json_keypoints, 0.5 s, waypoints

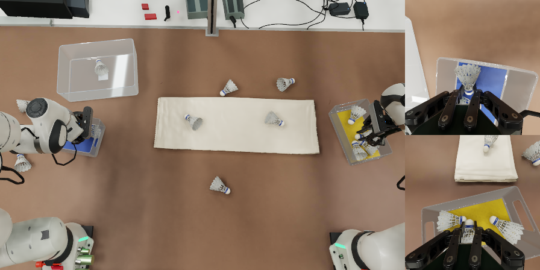R 439 -617 53, -2 35 -94, 100 5 0, 30. L 445 540 29, 13 0 -99, -99 -1 -13, 29. Camera 11 14 1241, 33 2 -94, 2 -100 -1
{"right": {"points": [440.7, -659.3, 165.6, 413.7, -618.2, 53.4, 463.3, -615.7, 53.4]}, "left": {"points": [428.6, 540.0, 147.9, 420.1, 539.9, 25.7, 469.1, 540.5, 32.3]}}

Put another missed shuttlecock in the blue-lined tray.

{"right": {"points": [444.9, -663.4, 171.5, 413.5, -622.3, 59.4, 471.6, -619.4, 59.3]}, "left": {"points": [425.7, 538.2, 155.8, 414.0, 537.7, 32.9, 471.4, 538.6, 41.1]}}
